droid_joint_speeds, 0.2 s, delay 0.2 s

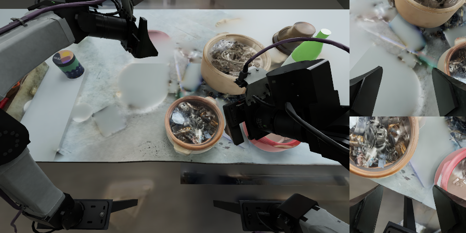R joints 31 62 56 -46 4 3, 234 -179 170, 56 26 -79, 44 -90 2, 79. L joints -13 115 105 -28 42 19, 487 88 223, 42 -79 -45, -84 -52 14, 77. Camera 55 0 564, 45 1 -89, 1 -100 0

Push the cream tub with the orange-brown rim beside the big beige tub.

[0.36, -0.23, -0.47, 0.28, 0.07, 0.09, 0.19, 0.34, -0.45, 0.03, -0.84, -0.50, -0.12, 0.09]
